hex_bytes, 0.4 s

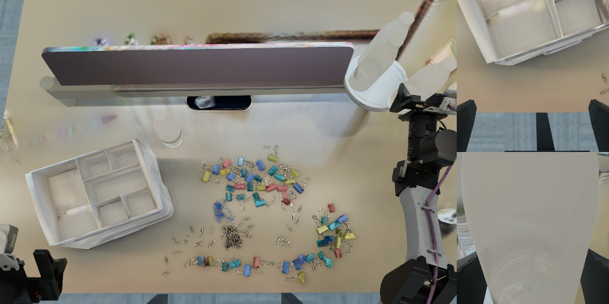R 483 755 355, 15 -7 99, 99 2 -15, 65. L -352 643 -54, 1 76 65, 100 -1 0, 87. Camera 1002, 1 97 24, 100 -1 0

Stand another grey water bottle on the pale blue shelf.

7967A699E8097F980482280080080080080080000E
